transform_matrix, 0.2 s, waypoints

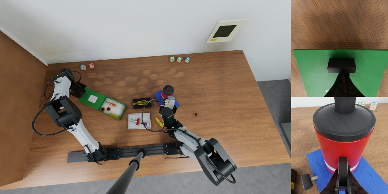R 305 -189 111, 90 -15 -42, -16 -99 0, 10. L 420 408 52, -1 -1 -100, 88 -48 0, 0. Camera 55 -27 896, 34 -2 -94, -8 -100 -1
right matrix: 0.415 -0.163 0.895 0.305 -0.064 -0.987 -0.150 -0.189 0.907 0.005 -0.420 0.111; gripper: 0.010
left matrix: 0.482 0.876 -0.009 0.420 0.876 -0.482 -0.009 0.408 -0.012 -0.004 -1.000 0.052; gripper: 0.000

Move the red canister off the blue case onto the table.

right matrix: 0.423 -0.157 0.893 0.307 -0.062 -0.988 -0.145 -0.189 0.904 0.006 -0.427 0.113; gripper: 0.000
